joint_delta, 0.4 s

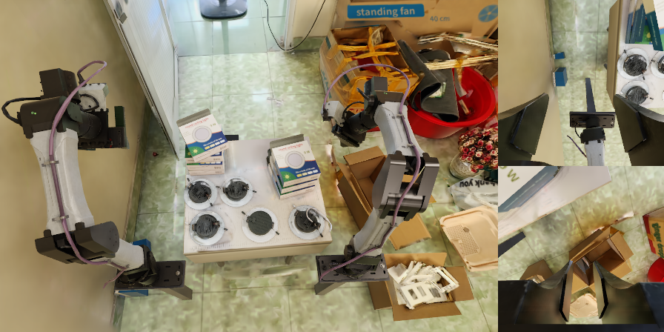R joints -8 103 89 -64 -26 -75, 377 -319 136, 26 40 -88, 92 -37 11, 27. L joints 12 86 111 -87 5 10, 280 359 305, 49 0 -87, 0 -100 0, 87. Camera -165 -12 962, 49 1 -87, -3 -100 -2

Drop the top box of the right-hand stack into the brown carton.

R687648758296452400501
